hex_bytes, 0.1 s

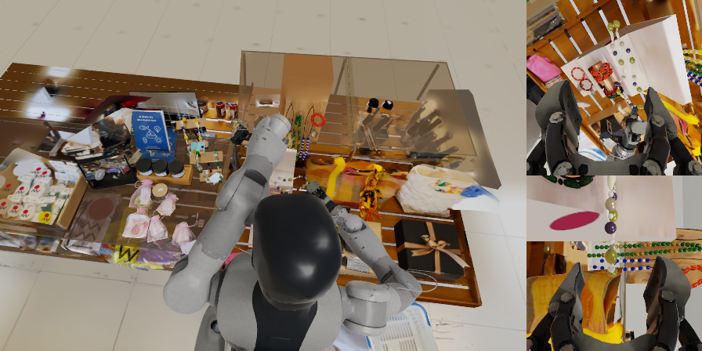R 229 1233 700, -69 0 73, 0 -100 0, 70. L 6 1029 720, -19 95 26, 55 -11 83, 74. Camera 1491, 2 85 53, 100 -2 0

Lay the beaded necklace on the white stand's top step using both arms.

8028A1760800800800716800800800800800800682
